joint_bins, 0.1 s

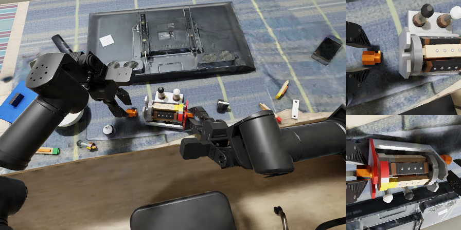R joints -62 -51 76 -144 -67 79 -43, 430 -86 64, 73 22 -65, 68 -24 69, 29. L joints -73 40 -70 -85 -4 24 -90, 505 152 53, -7 -22 -97, -95 33 0, 37. Camera 184 30 691, 38 -7 -92, -17 -98 0

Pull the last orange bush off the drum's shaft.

127 124 130 126 131 126 132 0 128 128 128 128 128 128 128 92
